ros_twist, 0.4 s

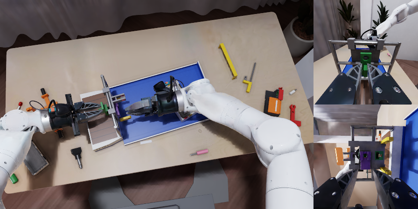R 440 67 142, -4 100 -1, 0 -1 -100, 38. L 466 174 134, 15 -96 -23, -99 -16 3, 10. Camera 172 15 999, 31 -4 -95, -14 -99 0

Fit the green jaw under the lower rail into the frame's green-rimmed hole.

right_twist: {linear: {x: 0.000, y: 0.000, z: 0.000}, angular: {x: 0.00, y: 0.00, z: 0.00}}
right_gripper: {position: 0.037}
left_twist: {linear: {x: 0.003, y: -0.028, z: -0.003}, angular: {x: -0.05, y: 0.00, z: 0.00}}
left_gripper: {position: 0.000}
